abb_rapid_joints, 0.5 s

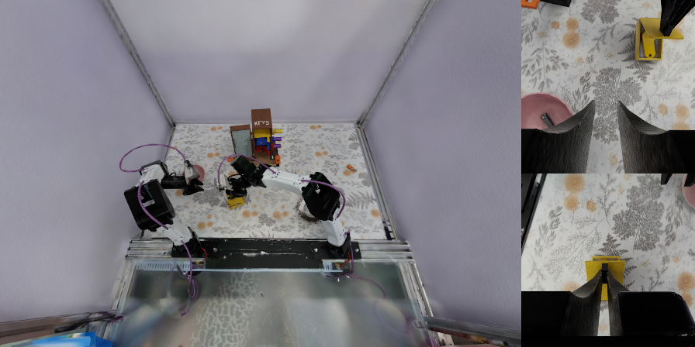R joints 56 119 91 -26 -36 -40, 216 155 93, -21 73 -65, 95 30 4, 8. L joints 27 94 58 -70 59 107, 265 298 100, 27 -82 -50, -95 -30 0, 29. Camera -173 -1 957, 51 2 -86, 1 -100 -2
T_ROB_R: MoveAbsJ [55.8,118.9,91.4,-25.9,-35.6,-40.4], vmax, fine, tool0;
T_ROB_R: g_MoveTo 7.9;
T_ROB_L: MoveAbsJ [26.6,94.4,58.5,-69.9,59.1,107.4], vmax, fine, tool0;
T_ROB_L: g_MoveTo 29.1;

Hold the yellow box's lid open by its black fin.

T_ROB_R: MoveAbsJ [61.9,133.8,114.7,-51.5,-19.0,-42.7], vmax, fine, tool0;
T_ROB_R: g_MoveTo 0.0;
T_ROB_L: MoveAbsJ [26.5,93.5,58.5,-72.1,61.4,107.5], vmax, fine, tool0;
T_ROB_L: g_MoveTo 29.4;
